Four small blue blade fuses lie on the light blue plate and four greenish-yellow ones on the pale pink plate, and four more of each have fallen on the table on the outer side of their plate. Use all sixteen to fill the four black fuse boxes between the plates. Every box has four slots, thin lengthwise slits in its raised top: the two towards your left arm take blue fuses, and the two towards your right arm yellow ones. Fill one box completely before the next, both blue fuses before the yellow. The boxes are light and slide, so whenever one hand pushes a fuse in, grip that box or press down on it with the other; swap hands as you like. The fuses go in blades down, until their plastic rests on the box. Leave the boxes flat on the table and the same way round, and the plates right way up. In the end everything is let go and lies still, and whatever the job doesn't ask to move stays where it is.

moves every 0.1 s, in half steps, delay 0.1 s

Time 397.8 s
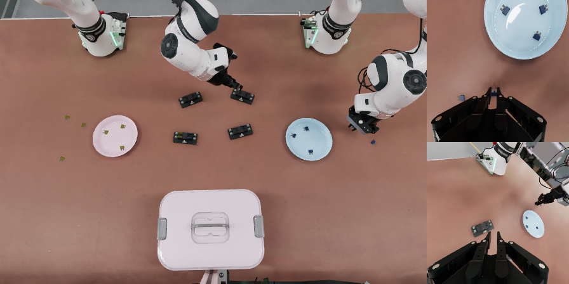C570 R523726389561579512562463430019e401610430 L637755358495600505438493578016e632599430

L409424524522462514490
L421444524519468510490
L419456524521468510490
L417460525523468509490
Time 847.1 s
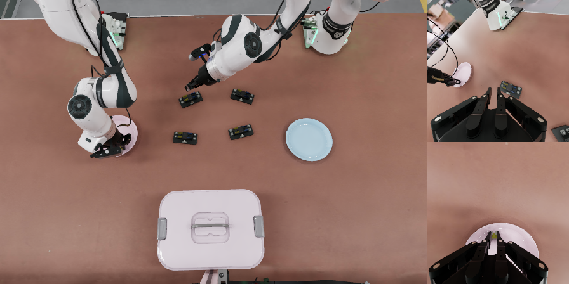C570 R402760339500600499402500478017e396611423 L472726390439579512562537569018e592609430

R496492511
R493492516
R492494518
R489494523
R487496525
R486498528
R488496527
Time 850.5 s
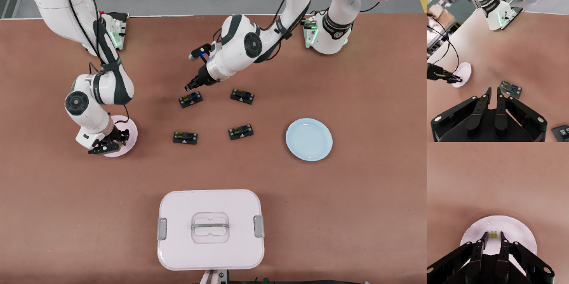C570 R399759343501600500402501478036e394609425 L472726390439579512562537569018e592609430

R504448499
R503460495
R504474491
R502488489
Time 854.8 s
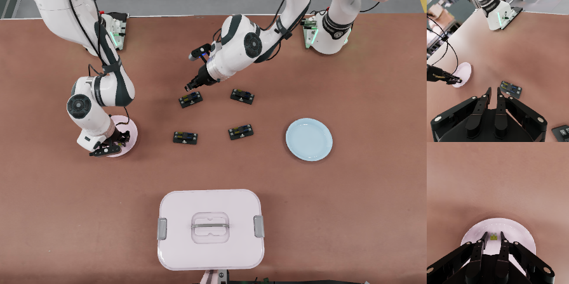C570 R400760342498600501403499478036e394610424 L472726390439579512562537569018e592609430

R503504497
R503504497
R503504497
R503502497
R505502497
R504502499
R504502499
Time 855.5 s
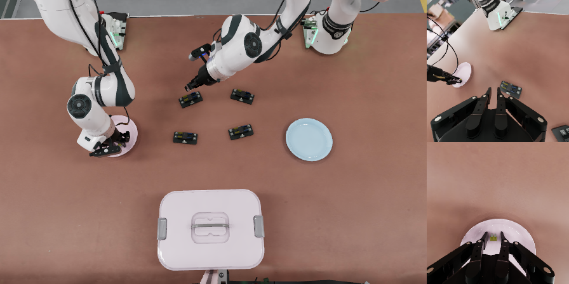C570 R400760342498600500403498477036e395610424 L472726390439579512562537569018e592609430

R504502499
R504502499
R504502499
R504500499499502496465
R504498501499502496465
R502498502499500496466
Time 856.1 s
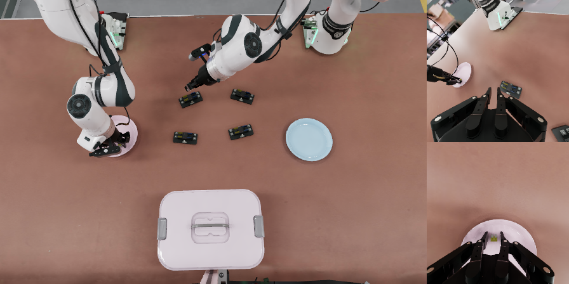C570 R400760341499600500402499479026e395610424 L472726390439579512562537569018e592609430

R499500504500498498483
R497500505500498498484
R497500505500498498484
R497488505500498498484
R497478505
R502456508506506492490
R509434512513512487490
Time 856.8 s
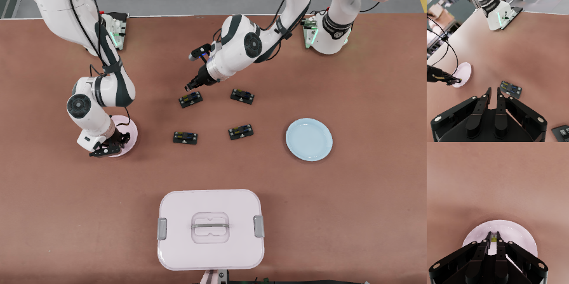C570 R400760341499600500402499479017e394610424 L472726390439579512562537569018e592609430

R528410524522522481490
R546390533529528475490
R568388546533532472490
R582394555535534472490
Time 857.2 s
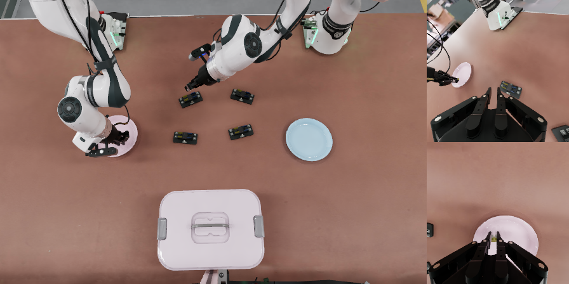C570 R406749344509599512401510492017e391607426 L472726390439579512562537569018e592609430

R589416560534532476490
R589434560532530478490
R575450553527524484490
R573458551527522484490
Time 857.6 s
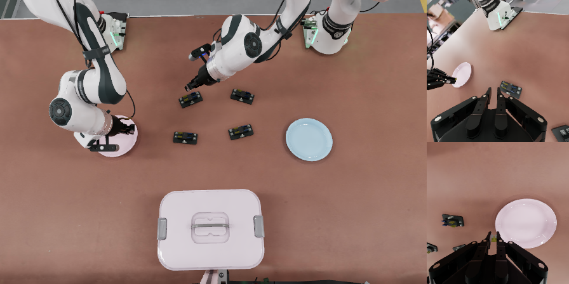C570 R417741351520595523402519508017e389605429 L472726390439579512562537569018e592609430

R575460553529524483490
R570462546528522486490
R572464547529522485490
R576468548532522487490
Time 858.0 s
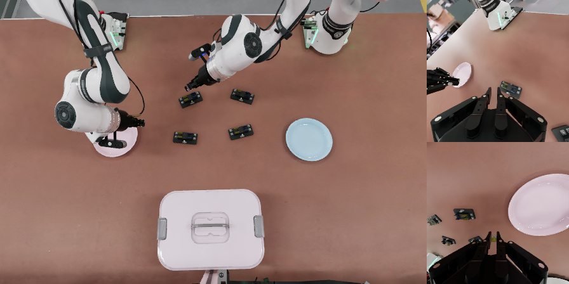C570 R429737359530589534406523523017e389605429 L472726390439579512562537569018e592609430

R569474542530520487490
R571480542532520489490
R575486543534520488490
R570488538530518489490
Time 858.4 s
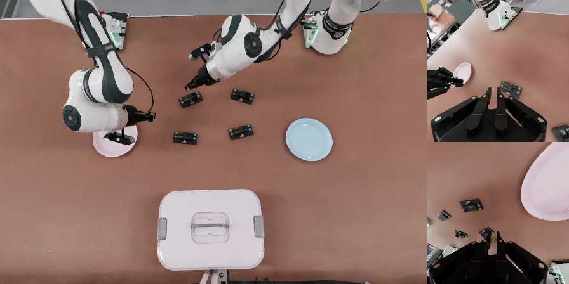C570 R439734365538582542409524535017e390605428 L472726390439579512562537569018e592609430

R572492539533516491490
R577490542535518490490
R570490540533516491490
R573492541535516492490
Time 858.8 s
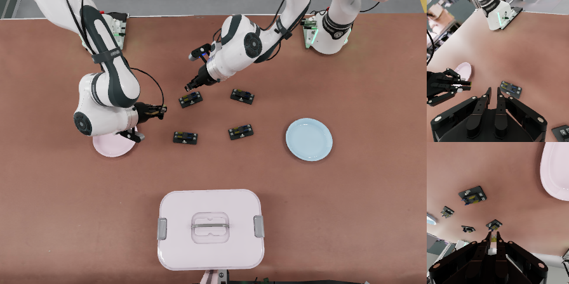C570 R450734372545574550414521547017e392608426 L472726390439579512562537569018e592609430

R573492541537516492490
R568492536533514493490
R560494532533514493490
R553492527533512493490
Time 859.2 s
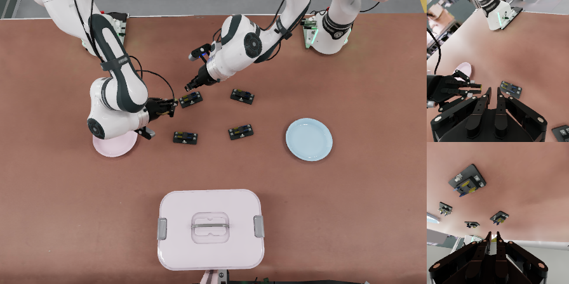C570 R460735379551564558419515556017e395611423 L472726390439579512562537569018e592609430

R546490522531512493490
R534490515525510494490
R529490512525510494490
R525488511525508494490
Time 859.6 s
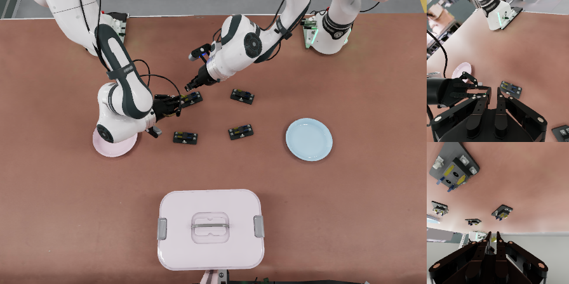C570 R467736384556554563423508563017e397615419 L472726390439579512562537569018e592609430

R523486509525508494490
R522486507525508494490
R520488506523506495490
R520488508523506495490
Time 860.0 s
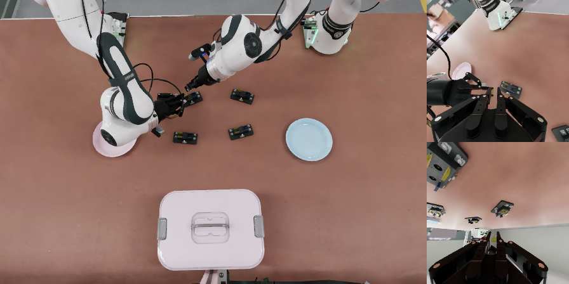C570 R469736386559546566425501566017e398618416 L472726390439579512562537569018e592609430

R520488508523506495490
R515488505517504494490
R510486500511504495490
R507484496507502496490
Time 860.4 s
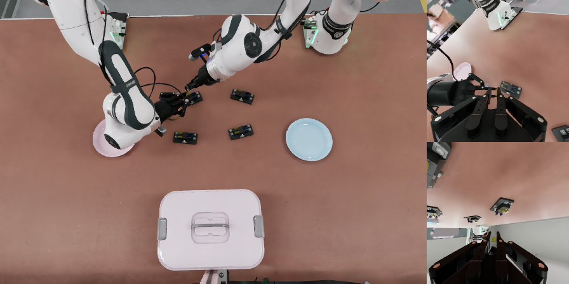C570 R471737387561541568426497567017e399621414 L472726390439579512562537569018e592609430

R505480495505502497490
R505480497505502495490
R505480497505502495490
R503482497505502495490
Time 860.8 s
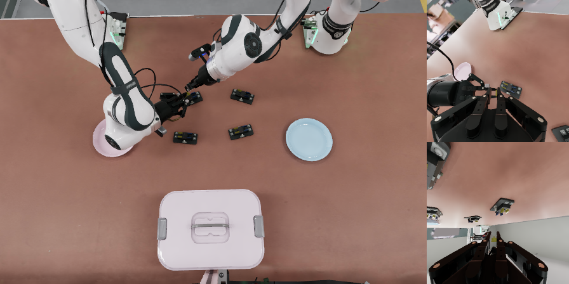C570 R471736387561540568427496568017e399621414 L472726390439579512562537569018e592609430

R503482497505502497490
R504482499
R506482499
R506482499
R504482499
R504482499
R504482499
R504482499
R504482499
R503486497
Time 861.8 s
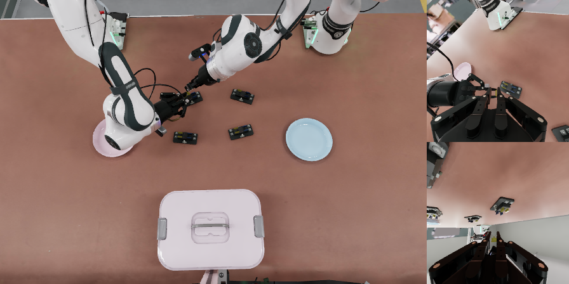C570 R472736387561539569427496568017e399621414 L472726390439579512562537569018e592609430

R502490498
R502494498
R502496500
hold
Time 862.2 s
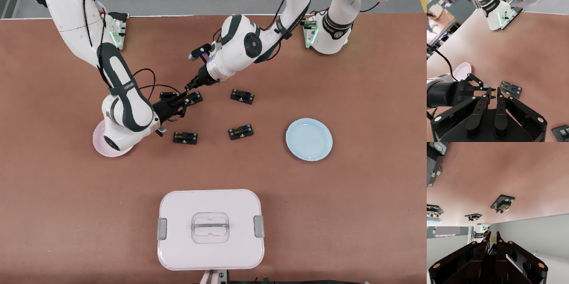C570 R472734387562538569427496568017e398621414 L472726390439579512562537569018e592609430

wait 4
L500506498
L499512494
L500516492
L500514492
L498516490
L496516491
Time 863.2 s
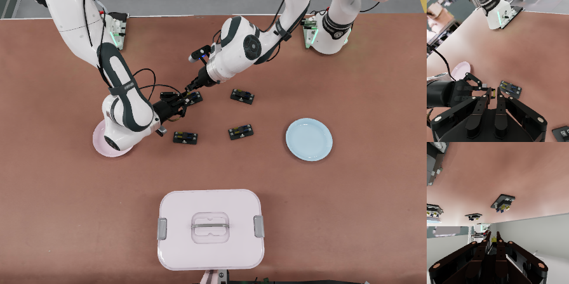C570 R472734387562538569427496568017e398621414 L472728390440579513562536569018e592610429

L496514491
L498510490
L498506490
L498502492
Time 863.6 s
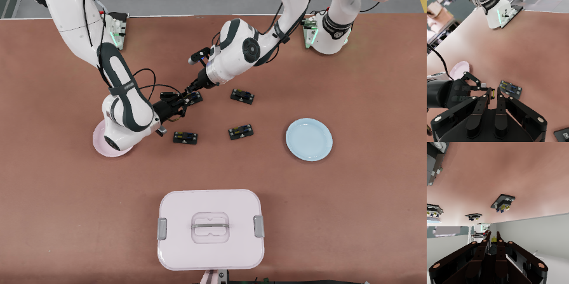C570 R472734387562538569427496568017e398621414 L472730389440579513562536570018e591611428

L500500492
L500500492
L501500494
L501502494
L503502493
L503502493
L503500493
L501500494
L501500494
L501500494
L503500493
L503500493
L501502496
L501502496
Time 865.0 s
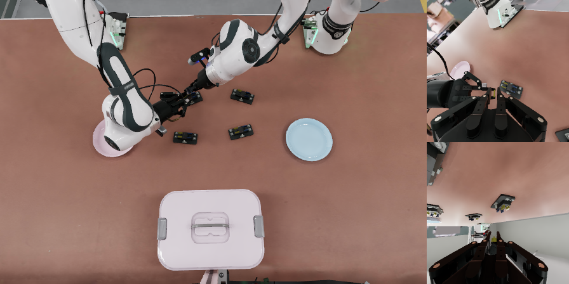C570 R472734387562538569427496568017e398621414 L472730389440579513562536569018e591611428

L501502496
L501500496
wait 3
L502500498498502500482
L502500500500502500482
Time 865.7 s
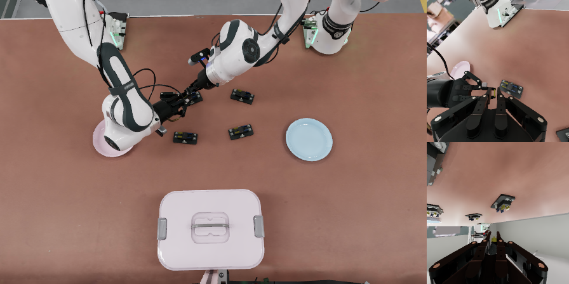C570 R472734387562538569427496568017e398621414 L472730388440579513562537569018e591611428

L502500500500500500483
hold
hold
hold
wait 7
